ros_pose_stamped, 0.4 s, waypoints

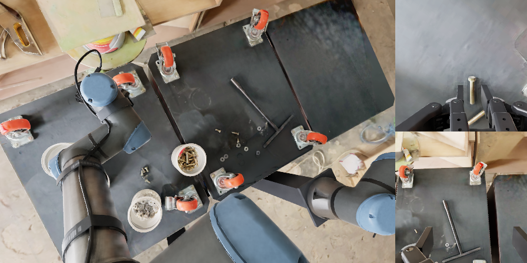R 370 -339 561, 50 2 -86, -1 -100 -3, 88. L 619 256 23, 0 0 -100, 57 -82 0, 23. Camera 456 212 829, -3 -23 -97, -43 -87 22
right_pose: {position: {x: 0.3702, y: -0.3394, z: 0.5610}, orientation: {x: -0.966, y: 0.008, z: -0.260, w: 0.012}}
right_gripper: {position: 0.0876}
left_pose: {position: {x: 0.6193, y: 0.2563, z: 0.0233}, orientation: {x: -0.954, y: -0.298, z: 0.000, w: 0.001}}
left_gripper: {position: 0.0234}

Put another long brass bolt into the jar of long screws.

left_pose: {position: {x: 0.6187, y: 0.2556, z: 0.0136}, orientation: {x: -0.954, y: -0.299, z: 0.001, w: 0.001}}
left_gripper: {position: 0.0205}
